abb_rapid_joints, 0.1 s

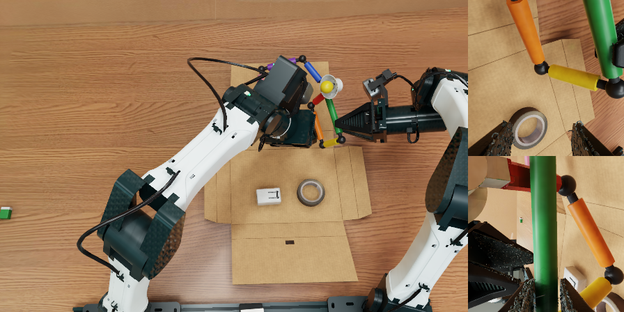R joints -15 122 89 -81 -68 -34, 371 -194 142, 10 93 -34, 10 -35 -93, 13. L joints -39 117 99 -45 24 -29, 343 -115 144, 7 -58 -81, -29 -79 54, 35. Camera 20 33 895, 36 0 -93, -3 -100 -1
T_ROB_R: MoveAbsJ [-15.0,122.1,88.9,-81.2,-68.1,-34.2], vmax, fine, tool0;
T_ROB_R: g_MoveTo 13.5;
T_ROB_L: MoveAbsJ [-38.7,117.1,99.4,-44.7,24.1,-29.4], vmax, fine, tool0;
T_ROB_L: g_MoveTo 34.5;

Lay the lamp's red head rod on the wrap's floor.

T_ROB_R: MoveAbsJ [-14.1,121.8,89.0,-81.3,-67.1,-34.7], vmax, fine, tool0;
T_ROB_R: g_MoveTo 0.0;
T_ROB_L: MoveAbsJ [-37.2,115.3,96.0,-40.7,23.0,-16.2], vmax, fine, tool0;
T_ROB_L: g_MoveTo 33.5;
